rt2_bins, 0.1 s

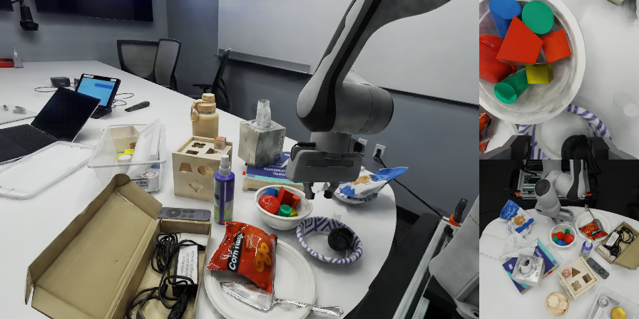R 315 36 109, -13 21 -97, -38 -91 -15, 44. Camera 81 568 459, 62 -64 -44, -70 -71 6

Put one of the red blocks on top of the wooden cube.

0 135 127 129 134 129 115 107
